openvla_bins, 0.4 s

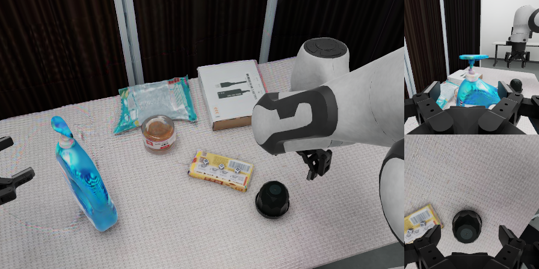R 201 64 979, 1 63 78, 69 56 -46, 85. L -340 41 834, 78 -44 45, 63 61 -48, 85. Camera 949, 0 -62 -78

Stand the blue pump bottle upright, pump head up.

128 128 128 128 128 128 255 128 128 129 128 129 127 255
